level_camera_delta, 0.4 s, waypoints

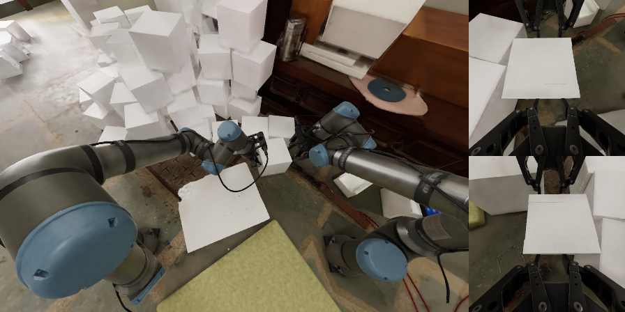R 266 711 389, -46 88 -8, -17 0 99, 51. L 103 713 360, 45 89 8, 17 0 -98, 51. Camera 829, -2 88 47, 100 2 0

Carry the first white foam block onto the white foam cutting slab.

R494468488500500501499 L498467489500500499500
